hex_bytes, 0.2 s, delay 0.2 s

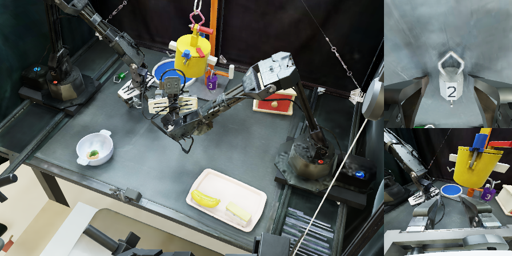R -69 756 878, -11 8 99, 99 1 10, 50. L -222 933 1001, -14 98 13, -67 0 -74, 56. Camera 948, 0 74 68, 100 0 0

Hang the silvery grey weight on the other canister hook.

8008008008008008003157FB7FA8057F8807802FFF
